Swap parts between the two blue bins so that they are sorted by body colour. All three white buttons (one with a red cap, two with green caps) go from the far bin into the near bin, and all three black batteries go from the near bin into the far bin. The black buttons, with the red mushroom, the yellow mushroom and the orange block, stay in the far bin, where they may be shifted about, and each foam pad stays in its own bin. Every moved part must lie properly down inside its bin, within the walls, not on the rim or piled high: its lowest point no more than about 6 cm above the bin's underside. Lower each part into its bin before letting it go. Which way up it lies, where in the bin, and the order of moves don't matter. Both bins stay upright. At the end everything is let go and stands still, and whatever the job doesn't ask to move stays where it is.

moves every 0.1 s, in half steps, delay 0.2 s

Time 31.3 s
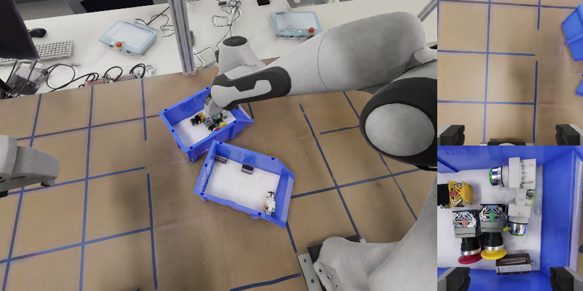C566 R507673365495600492584508554073e573559290 L400608273502600500597498524078e426535157

R477498538521500507500
R472500543523502507500
R486506519512500503500
R490506518508500502500
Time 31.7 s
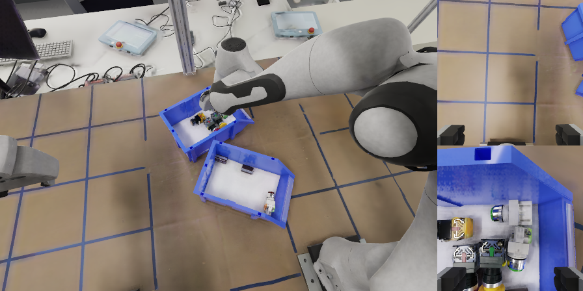C566 R502673372490599505583506555073e570561291 L400608273502600500597498524078e426535157

R489504520508500502500
R488510520510500502500
R489512514508502502500
R493506513506502501500
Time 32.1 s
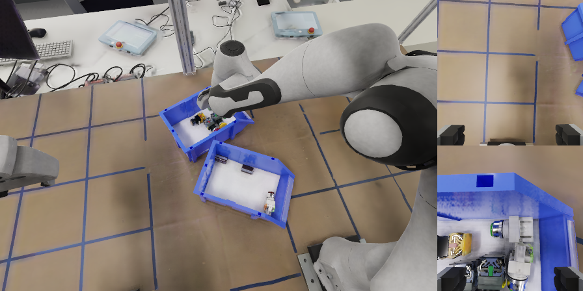C566 R500675375488599510583504555073e569563292 L400608273502600500597498524078e426535157

R495504515506500499500
R493504515506500499500
R491508512506500501500
R494504509
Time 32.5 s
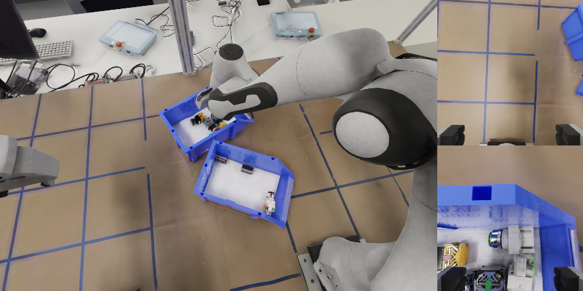C566 R498677378487598515584503555073e567565293 L400608273502600500597498524078e426535157

R500500508
R501498504
hold
hold
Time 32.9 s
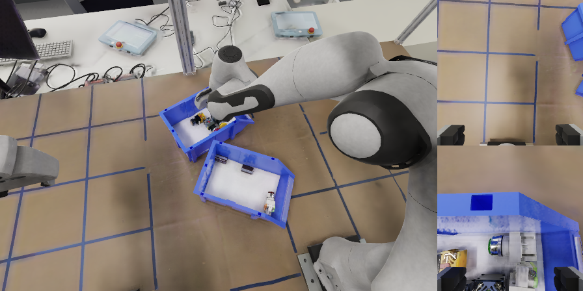C566 R497677379486598516584503555073e567567293 L400608273502600500597498524078e426535157

hold
R499504504
R497510505
R494512507
R496510507502500498500
R496510507
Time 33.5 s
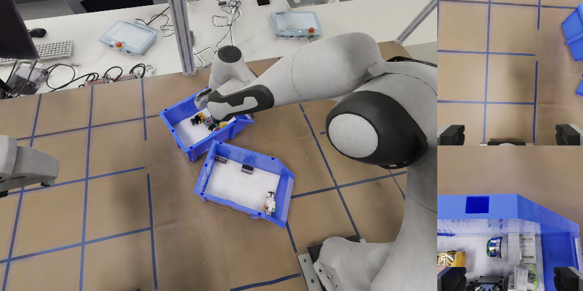C566 R497679380487598516583503555073e566568294 L400608273502600500597498524078e426535157

R497510505
R495512505
R496510507500500498500
R496510507
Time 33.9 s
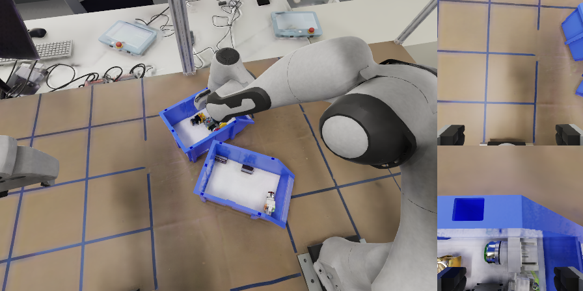C566 R497681381487598516583502555073e565570295 L400608273502600500597498524078e426535157

R496512507
R497512505
R497510505
R495510505502498498500
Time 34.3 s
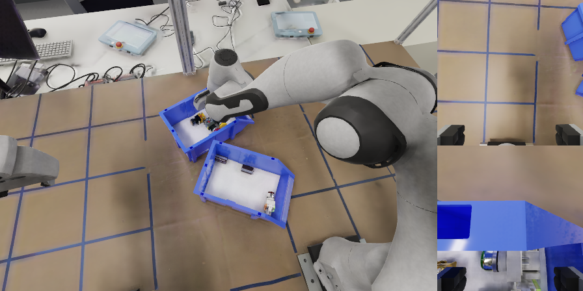C566 R496683382488598516583501555073e564573296 L400608273502600500597498524078e426535157

R497512505
R497512503
R499512506
R497512505
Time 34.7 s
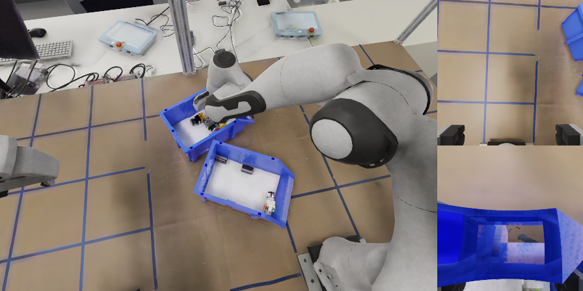C566 R496686382488598517583500556073e563575296 L400608273502600500597498524078e426535157

R497512503
R497512503
R497512505
R497510503
